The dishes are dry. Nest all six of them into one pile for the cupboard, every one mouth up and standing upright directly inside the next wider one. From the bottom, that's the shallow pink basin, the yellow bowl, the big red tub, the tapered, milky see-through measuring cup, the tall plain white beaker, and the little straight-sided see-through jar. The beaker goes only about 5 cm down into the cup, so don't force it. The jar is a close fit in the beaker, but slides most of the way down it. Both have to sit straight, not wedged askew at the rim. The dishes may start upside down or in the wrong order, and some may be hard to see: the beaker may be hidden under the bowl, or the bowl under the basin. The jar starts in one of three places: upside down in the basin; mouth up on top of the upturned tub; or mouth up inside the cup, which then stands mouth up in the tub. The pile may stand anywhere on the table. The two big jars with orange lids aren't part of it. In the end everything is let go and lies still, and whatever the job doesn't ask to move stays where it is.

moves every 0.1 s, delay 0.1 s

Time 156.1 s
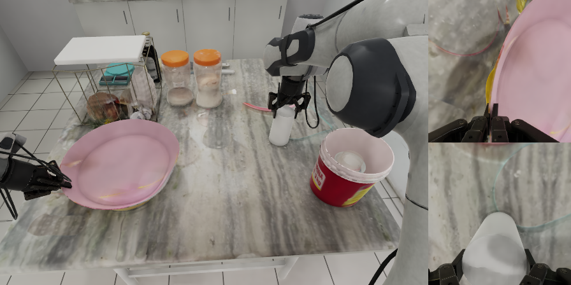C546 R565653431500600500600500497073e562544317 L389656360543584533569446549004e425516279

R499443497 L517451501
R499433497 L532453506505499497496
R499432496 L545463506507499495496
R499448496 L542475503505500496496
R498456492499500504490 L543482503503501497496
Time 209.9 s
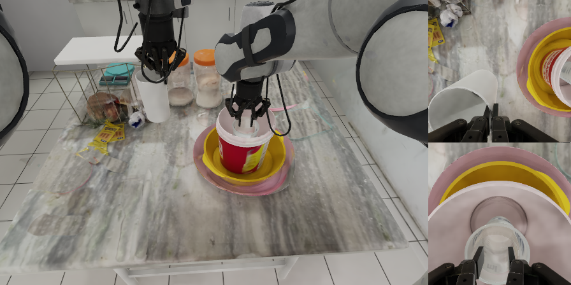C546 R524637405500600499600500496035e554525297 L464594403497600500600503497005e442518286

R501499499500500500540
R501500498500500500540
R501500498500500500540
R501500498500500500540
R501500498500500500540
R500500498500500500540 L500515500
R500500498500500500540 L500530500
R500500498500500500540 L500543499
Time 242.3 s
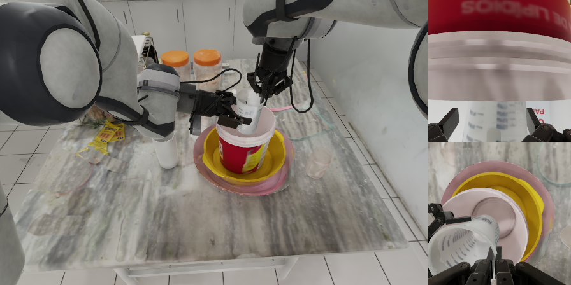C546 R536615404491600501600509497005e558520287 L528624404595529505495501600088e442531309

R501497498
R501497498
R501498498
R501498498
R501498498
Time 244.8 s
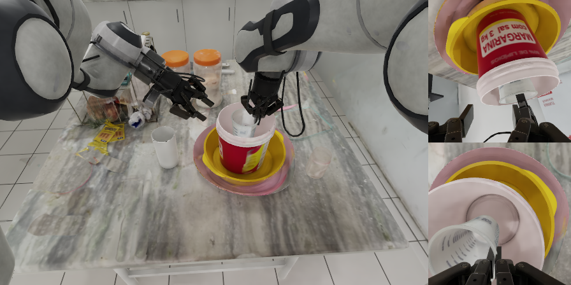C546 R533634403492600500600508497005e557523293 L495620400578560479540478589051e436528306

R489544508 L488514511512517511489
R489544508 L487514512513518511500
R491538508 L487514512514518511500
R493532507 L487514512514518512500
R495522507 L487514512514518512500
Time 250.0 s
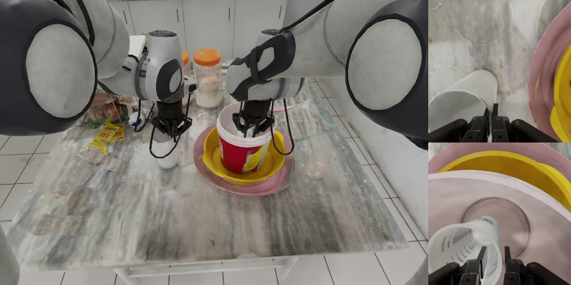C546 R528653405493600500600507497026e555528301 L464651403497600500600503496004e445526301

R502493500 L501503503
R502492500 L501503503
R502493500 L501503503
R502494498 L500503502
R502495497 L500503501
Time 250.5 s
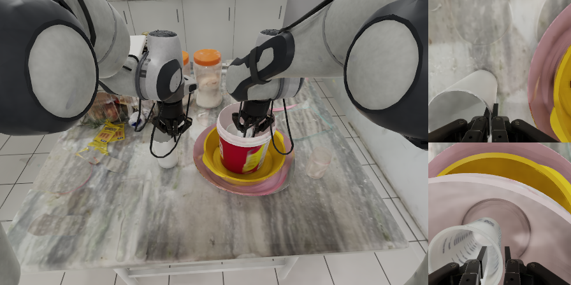C546 R528653406493600501600507497026e555529302 L464651404497600500600503496004e445526301

R502496496 L500503500
R502474496 L502480500
R502453495 L505457499
R501433497 L513437498
R500422498 L520420495
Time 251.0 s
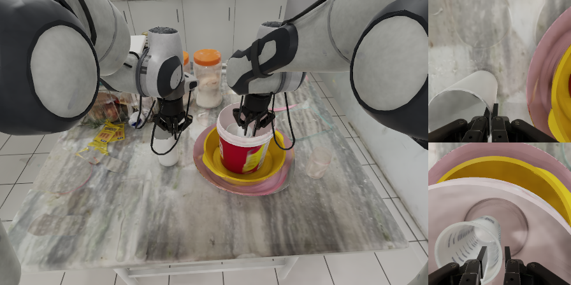C546 R529646405493600500600507497026e555527299 L465648405497600500600503496004e445526301

R509425495 L528414492
R517432492499500500500 L533415490
R529457489 L533427489
R537477488 L531439490
R541493487499498500500 L528448491
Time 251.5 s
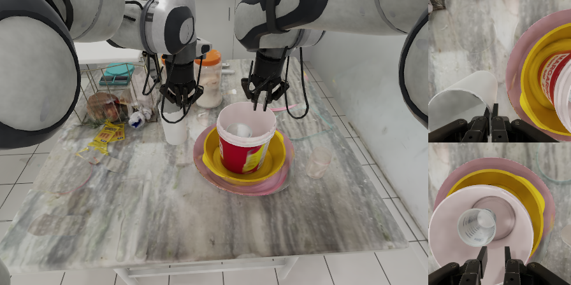C546 R537617403495600501600505495026e557520287 L477619406497600501600503494004e446522294

R530502490 L518464492
R529508487500497501478 L519465492
R531510484500497501478 L521463492
R537510482500497500479 L526458493
R528508486501497501495 L521465494
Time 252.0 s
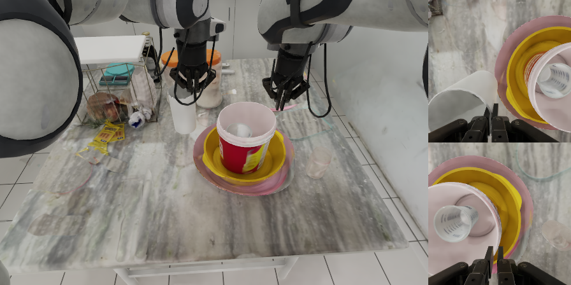C546 R550618400496600499600504494007e559519285 L485609406497600501600503494004e447522293

R530510487502497500500 L524465495
R531512487502497500500 L526466496
R536516486502497500500 L531463496
R528513488502496500496 L524470497
R529516488502496500514 L527470497
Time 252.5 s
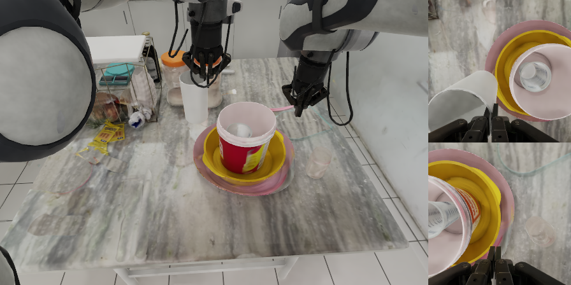C546 R565622396497600498600503494004e562518282 L496597405498600501600502494004e450523295

R530518488502496500500 L529469497
R535521487502497499500 L533466497499498502496
R527517489502497500490 L526471498
R527520489502497500486 L529474499
R527523490502497500487 L532477500500498502496
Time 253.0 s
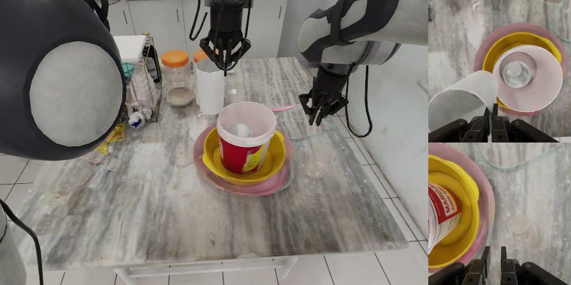C546 R577627392498600498600502494004e564518282 L508589405499600500600501494004e455527299

R531528489502497499500 L537476499500498502496
R524524492502497499500 L528480499500498502496
R521531494502497499500 L528492500501498503496
R518538497502496499496 L528503501501498503496
R519546497501496499514 L531511499501498503496
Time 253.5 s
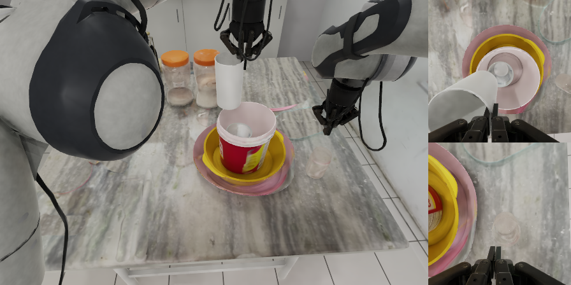C546 R585634389499600499600500494004e566518282 L520586406499600499600501494004e461533304

R514539499501497500500 L525522498501498503496
R510528501 L517529498501498503496
R505516504501497500490 L509534500502498502496
R502508505501497500486 L501523499502498502496
R501505505501497500487 L496521497502498502496
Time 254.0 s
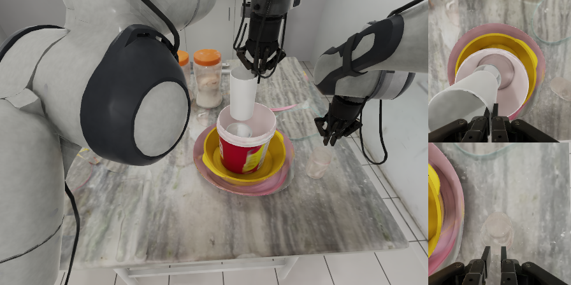C546 R589643387500600499600500494004e567519285 L530600407499600499600501495004e466538308

R501505505501497500500 L494518495502498502496
R501505504 L493516494502498502496
R501506503 L491511494502498502496
R501505502 L490508493501498502496
R500504502 L490505494502498502496
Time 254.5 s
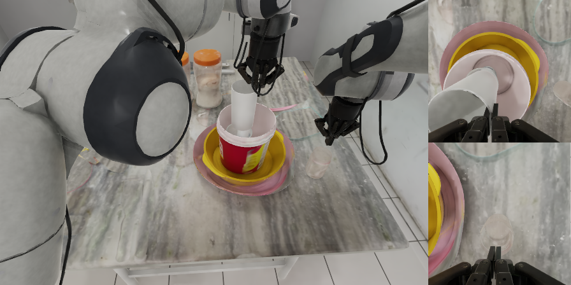C546 R589644388500600500600500497004e567519286 L531609407499600498600501495004e466538309

R500501501 L490503494502498502496
L490501495502498502496
R499498502 L489498494502498502496
R499498502 L489497495502498502496
R499498502 L489497495502499502496
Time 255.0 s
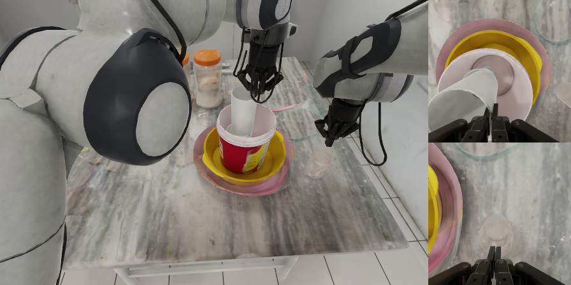C546 R590645389500600499600500497004e567520286 L531614407499600498600501495004e466538309

R499499501 L489498495502499502496
L489497495502499502496
L489496494501498502496
L489496494501498502496
L489496494501498502496
L489496494501498502496
L489496494501498502496
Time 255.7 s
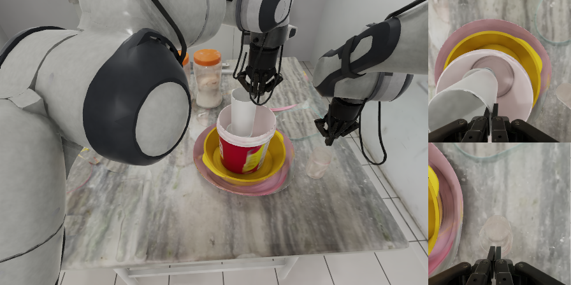C546 R590645389500600500600500497004e567520286 L531615407499600499600501495004e466538308

L489496494
L491496494
L495496496
L499496497
L502497499
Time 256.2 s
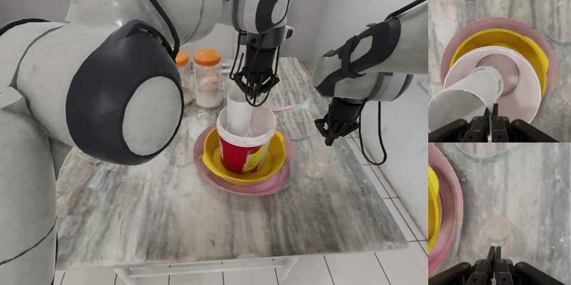C546 R590645389500600500600500497004e567520286 L528615406497600500600503497004e464536306

L503499501
L503500501
L503501502
L502501502
L502501502
L501501502
L501501502
L501501502
L502501502
L502501502
L502501502
L501500502
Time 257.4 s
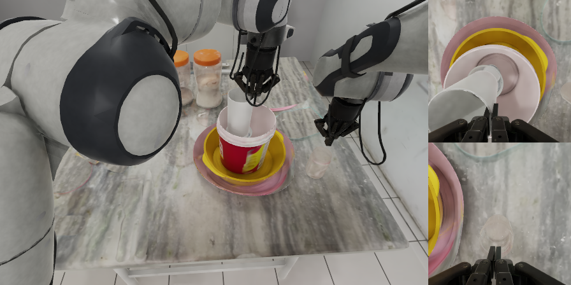C546 R590645389500600499600500497004e567520287 L528614405497600500600503497004e464535306

L501499502
L501499502
hold
hold
hold
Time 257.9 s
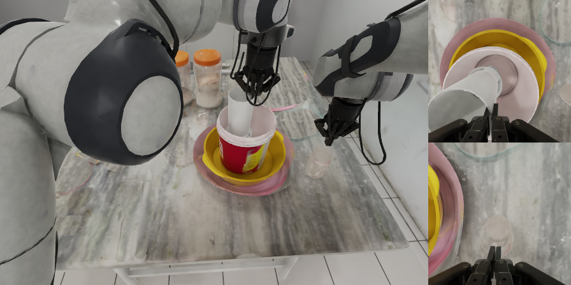C546 R590645389500600499600500497004e567520287 L528614406497600500600503497004e464536306

hold
L499500498
L500502499
L502505499
L503507500
L503508500
L502508500
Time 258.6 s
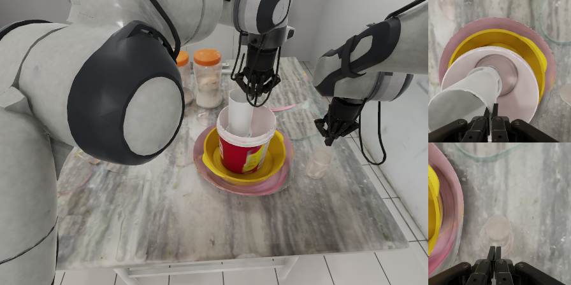C546 R590645389500600499600500497004e567520287 L529615406497600500600503497004e464536307

L502509500
L501509500
L501509500
L501510500
L500511499
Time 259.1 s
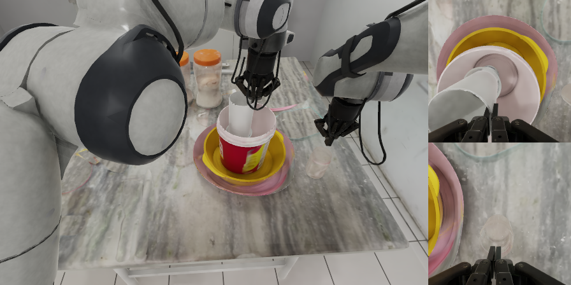C546 R590645389500600499600500497004e567520287 L529618406497600499600503497004e465537308

L500512498
L499512498
L499511497
L498511497
L498511497
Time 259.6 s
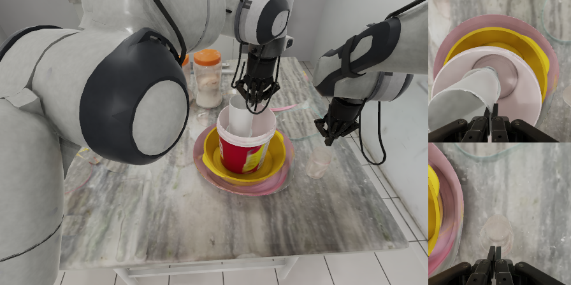C546 R590645389500600499600500497004e567520287 L529622406497600499600503497004e465538308

L498511497
L498512497
L498511498
L498511498
L498511498
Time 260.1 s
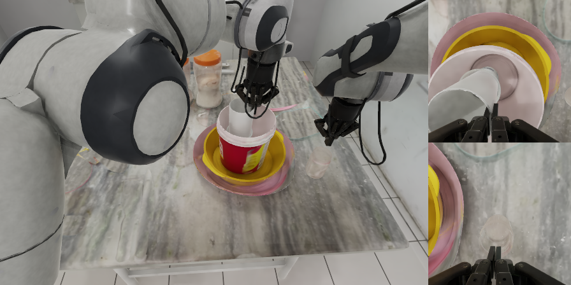C546 R590645389500600499600500497004e567520287 L529625406497600499600503496004e465538309

L497512498
L497512497
L497511497
L497508498
L497505498
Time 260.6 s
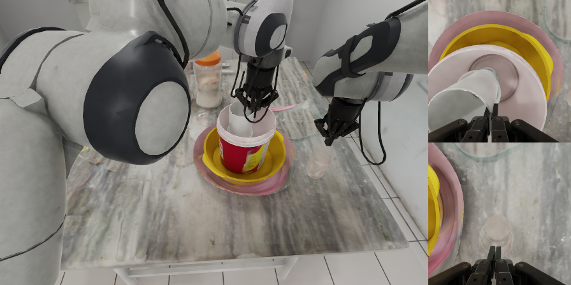C546 R590645389500600499600500497004e567520287 L530629406497600499600503496004e466539309

L497504498
L497503498
L497503498
L497503498
L497503497
L496503497
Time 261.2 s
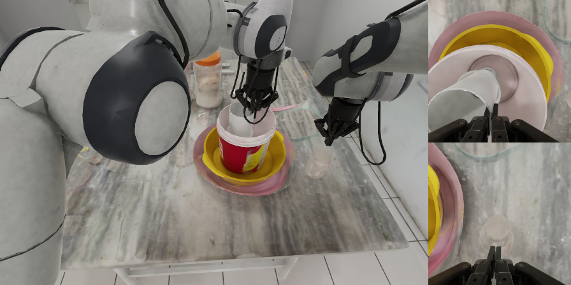C546 R590645389500600499600500497004e567520287 L530629406497600500600503497004e465538309

L497502498
L497502498
L497502498
L497502499
L498502499
